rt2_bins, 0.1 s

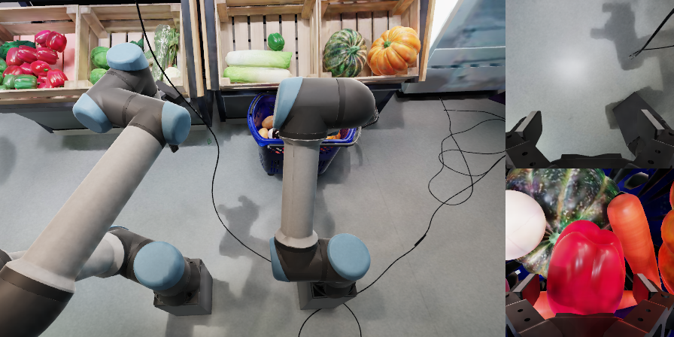R 613 -187 245, 7 -13 -99, -10 -99 12, 85. L 331 252 619, 0 0 -100, -65 -76 0, 85. Camera -200 4 1271, 54 -1 -84, -4 -100 -1

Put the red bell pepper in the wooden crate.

0 128 128 125 128 128 128 1 128 128 128 128 128 128 0
